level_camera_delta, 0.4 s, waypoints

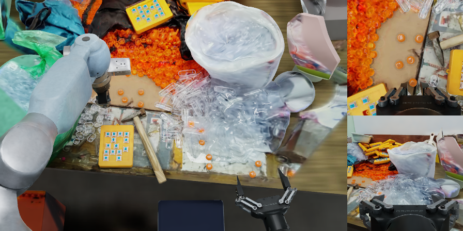R 210 1062 294, -17 28 95, 98 -2 18, 104. L -198 1184 543, -1 100 6, 10 6 -99, 27. Camera 1205, 0 92 39, 100 0 0

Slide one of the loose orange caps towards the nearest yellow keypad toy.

L500504500502500500498
